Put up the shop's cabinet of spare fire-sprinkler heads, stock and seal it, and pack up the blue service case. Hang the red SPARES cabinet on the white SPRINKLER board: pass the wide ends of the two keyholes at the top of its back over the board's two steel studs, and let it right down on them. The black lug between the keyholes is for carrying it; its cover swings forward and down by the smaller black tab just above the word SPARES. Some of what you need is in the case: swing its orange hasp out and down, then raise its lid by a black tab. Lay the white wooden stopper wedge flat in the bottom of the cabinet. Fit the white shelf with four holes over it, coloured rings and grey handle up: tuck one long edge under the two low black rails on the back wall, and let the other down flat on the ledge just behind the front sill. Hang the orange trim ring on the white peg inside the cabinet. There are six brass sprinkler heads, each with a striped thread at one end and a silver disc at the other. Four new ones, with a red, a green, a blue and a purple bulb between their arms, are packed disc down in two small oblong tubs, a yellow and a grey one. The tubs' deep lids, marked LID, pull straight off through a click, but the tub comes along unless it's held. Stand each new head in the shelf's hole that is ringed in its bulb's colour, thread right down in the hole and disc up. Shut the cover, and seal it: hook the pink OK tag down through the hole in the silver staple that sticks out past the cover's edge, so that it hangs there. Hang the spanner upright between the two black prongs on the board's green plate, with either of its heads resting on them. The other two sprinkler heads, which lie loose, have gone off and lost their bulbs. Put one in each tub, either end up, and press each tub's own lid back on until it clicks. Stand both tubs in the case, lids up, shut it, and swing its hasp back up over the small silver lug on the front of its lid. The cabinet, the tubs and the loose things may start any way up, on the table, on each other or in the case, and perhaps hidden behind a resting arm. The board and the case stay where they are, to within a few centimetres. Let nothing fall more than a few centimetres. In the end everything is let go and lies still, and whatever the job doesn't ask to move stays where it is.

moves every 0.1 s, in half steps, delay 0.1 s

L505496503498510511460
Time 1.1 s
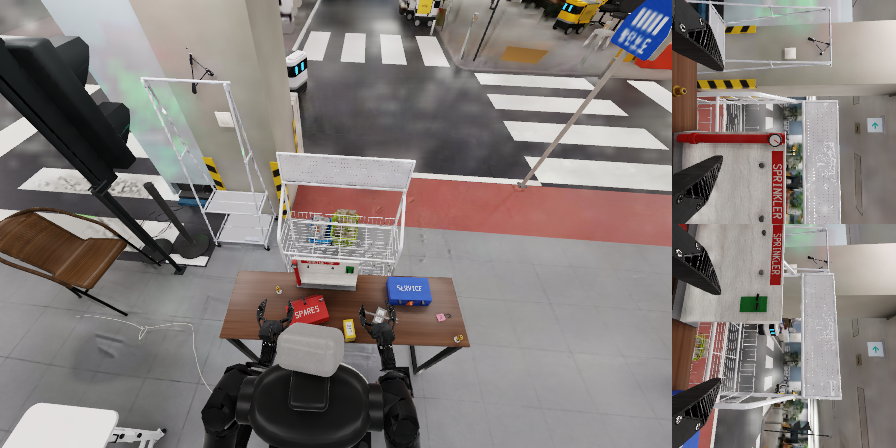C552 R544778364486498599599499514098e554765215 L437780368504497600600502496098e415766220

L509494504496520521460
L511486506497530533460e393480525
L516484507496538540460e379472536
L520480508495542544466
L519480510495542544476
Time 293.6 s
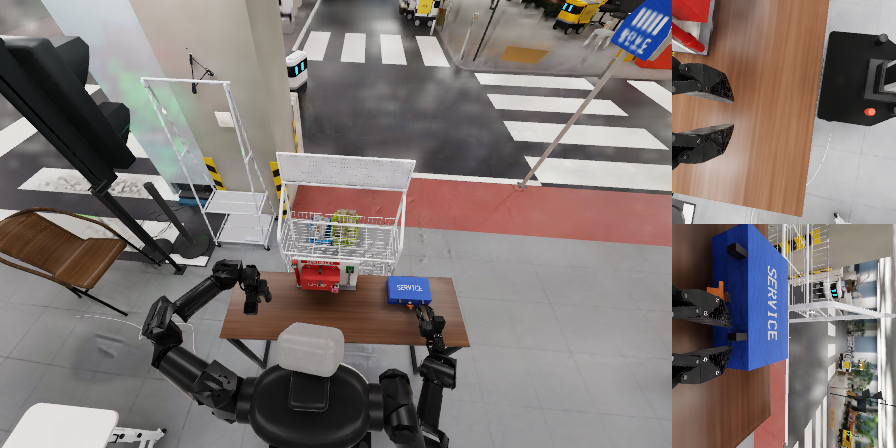C552 R612816370505538592600500495025e569771234 L419794363500600500400500492028e367715306

R497488478
R492480453
R466488444494500501500
R434500448490500500500e492472434
R427500462492498500500e501470445
R430506470490496500500
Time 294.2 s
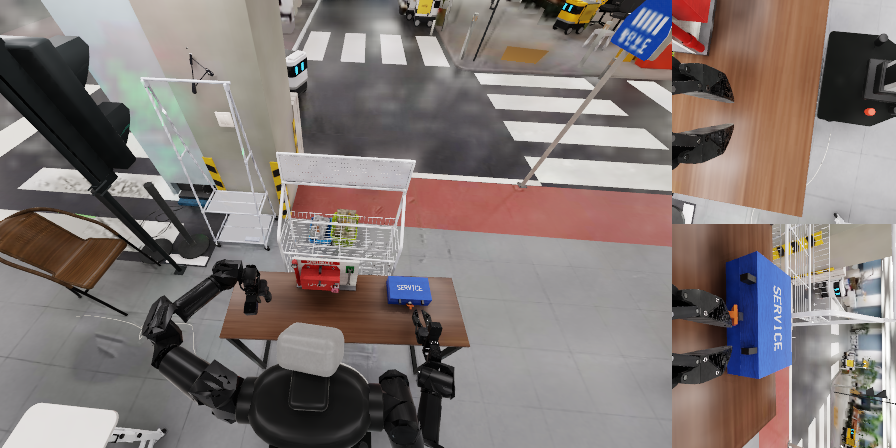C552 R604813360505541591600501494025e566767225 L419794363500600500400500492028e367715306

R462504483494498501500
R485500495
hold
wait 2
R501508514500500500491
R503516532500500500491
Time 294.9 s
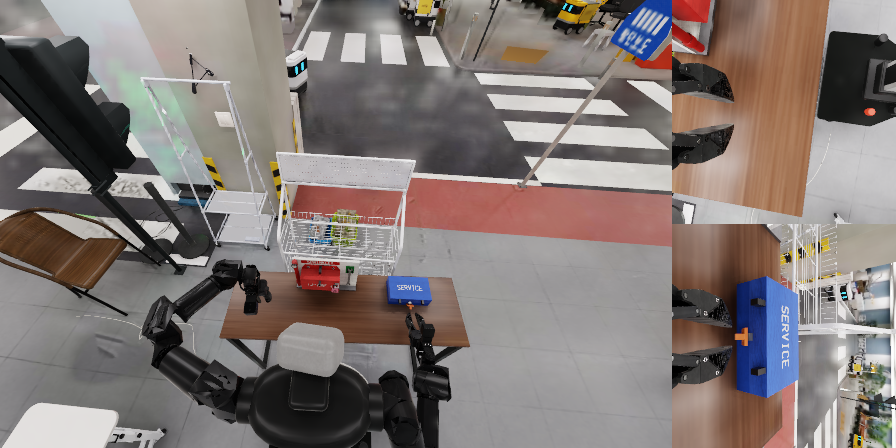C552 R597813358504544590600501495025e566765220 L419794363500600500400500492028e367715306

R501518545500500500493
R503516544e528508537
R502504536496500499500e537500531
R502494530492498500500
R500484531486498501500
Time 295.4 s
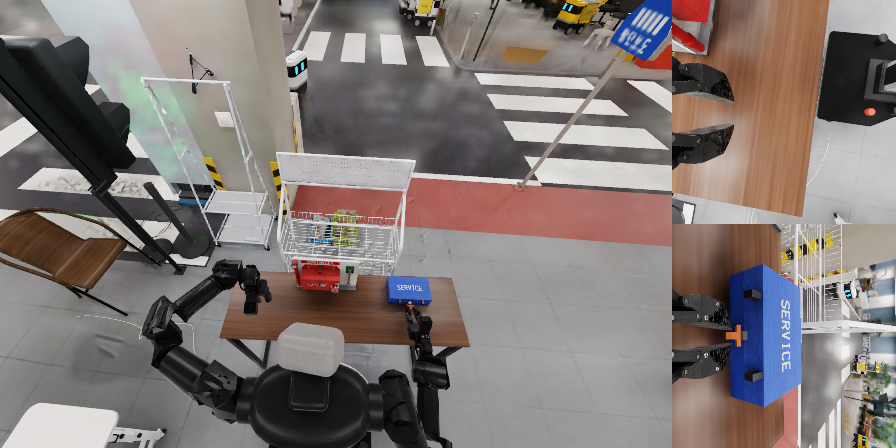C552 R597818366504547588600501495017e571767228 L419794363500600500400500492028e367715306

R502480528482500500500
R502476528487500499500
R504478528491500498500
R503488516
R500488510
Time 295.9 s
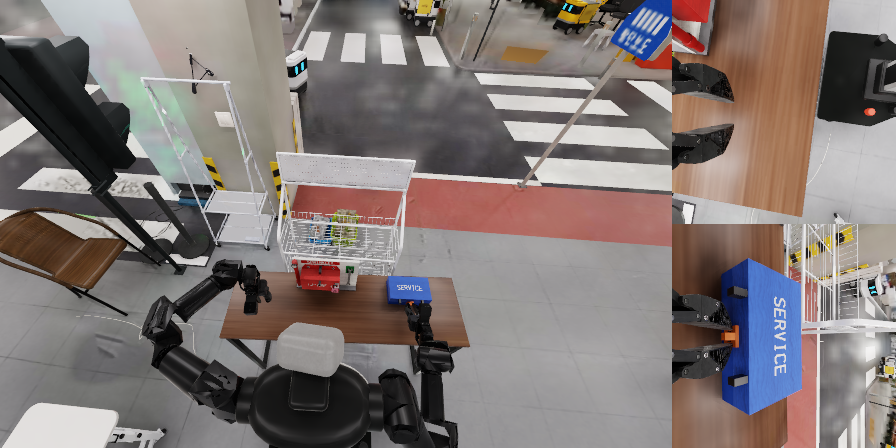C552 R598816371504558581600501495017e577768237 L419794363500600500400500492028e367715306

R499494504
R499494504
R499494504
R499494504
R499494504
R499494504
R499496504
R501496504
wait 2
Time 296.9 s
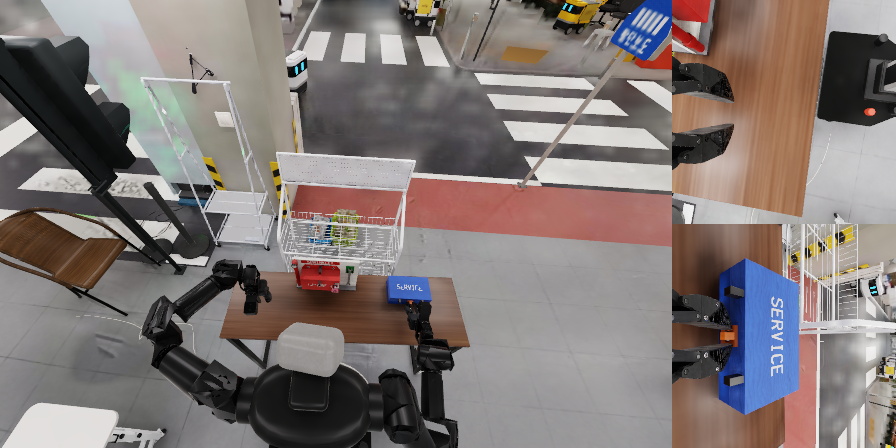C552 R597815371504558581600500495017e577768238 L419794363500600500400500492028e367715306

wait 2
R500500500500500500524
R500500500500500500524
R500500500500500500519
R499504496498500500508
R499506494
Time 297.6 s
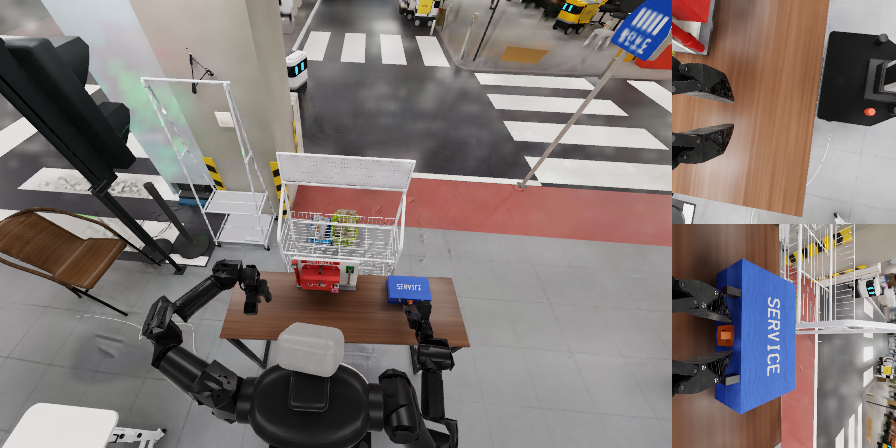C552 R597814372504557582600500495039e577768238 L419794363500600500400500492028e367715306

R501506496
R502504498
R502504498
R500484480
R498466464
R499452455
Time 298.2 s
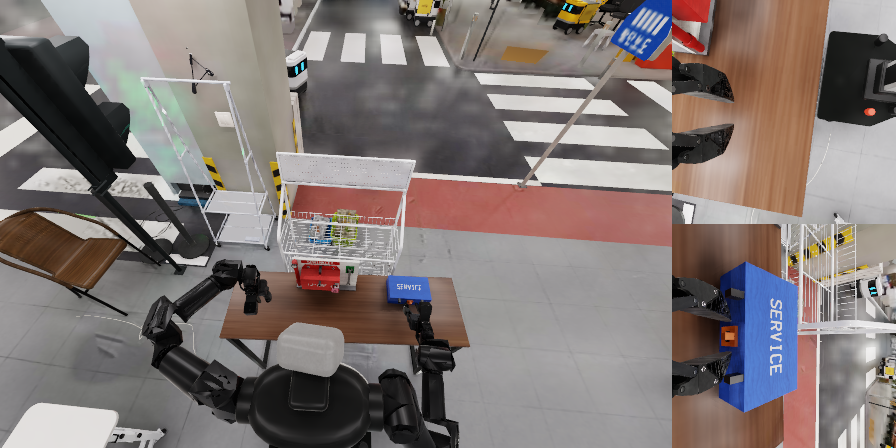C552 R597813370504558581600501495040e577767236 L419794363500600500400500492028e367715306

R498450453
R500448451
R500448451
R500454453
R500458459
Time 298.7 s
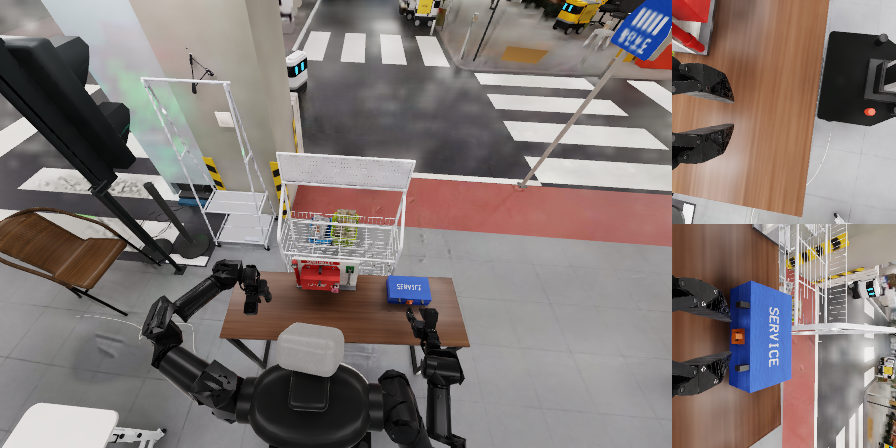C552 R597800358504558581600501495040e576763226 L419794363500600500400500492028e367715306

R501476475
R500492492
hold
hold
hold
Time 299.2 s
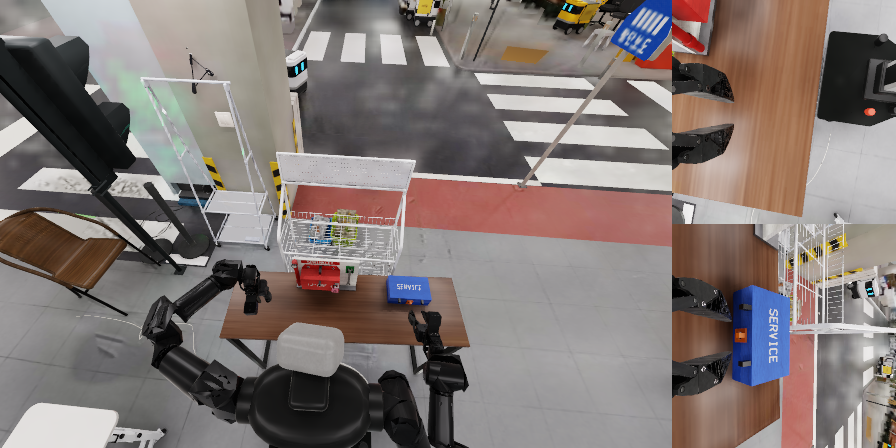C552 R597796354504558581600500495040e575762223 L419794363500600500400500492028e367715306

hold
hold
hold
hold
hold
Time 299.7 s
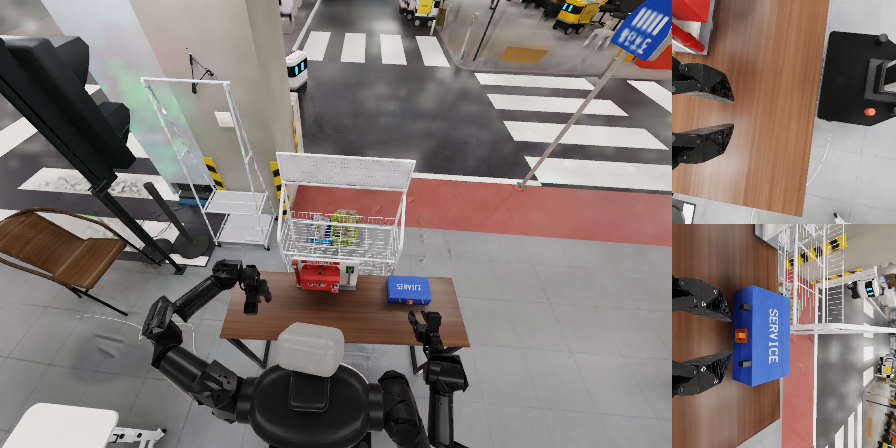C552 R597796354504558581600500495040e575762223 L419794363500600500400500492028e367715306

hold
hold
hold
hold
hold
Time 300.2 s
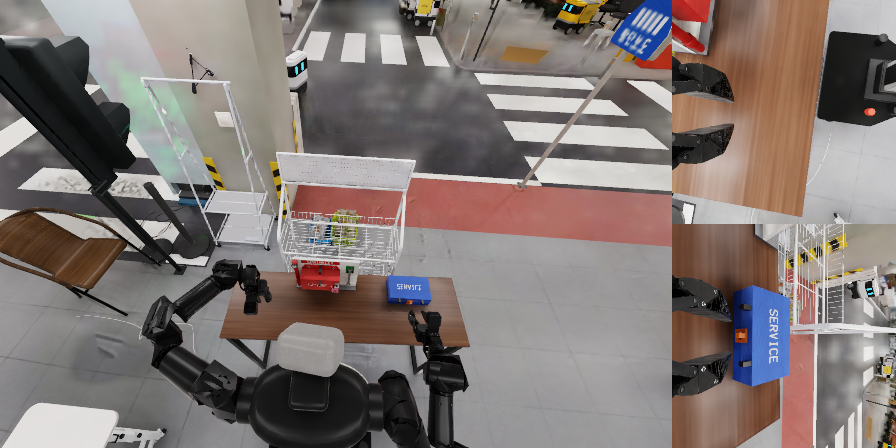C552 R597796354504558581600500495040e575762223 L419794363500600500400500492028e367715306

done
